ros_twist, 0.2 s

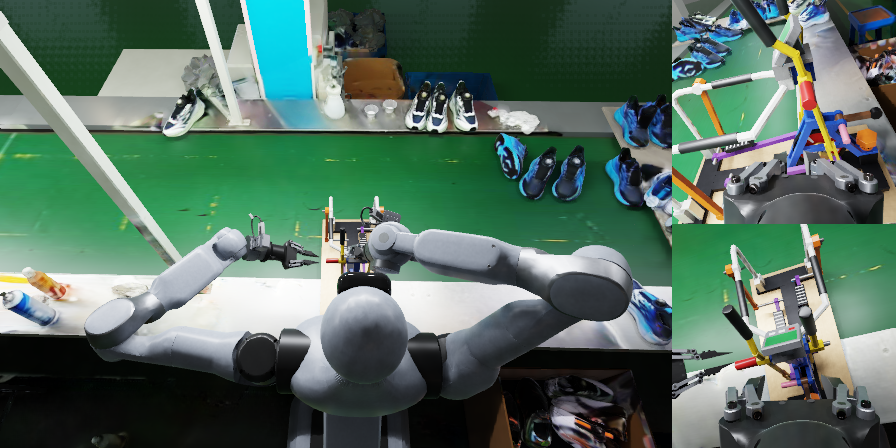R 308 -22 366, 35 14 -93, -17 -96 -20, 65. L 378 125 224, 13 -82 -55, -98 -2 -21, 19. Camera -192 33 1330, 54 2 -84, 3 -100 -1

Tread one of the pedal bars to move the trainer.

right_twist: {linear: {x: -0.025, y: -0.036, z: 0.019}, angular: {x: 0.32, y: 0.23, z: -0.25}}
right_gripper: {position: 0.064}
left_twist: {linear: {x: 0.070, y: -0.044, z: -0.117}, angular: {x: -0.09, y: 0.30, z: 0.02}}
left_gripper: {position: 0.018}
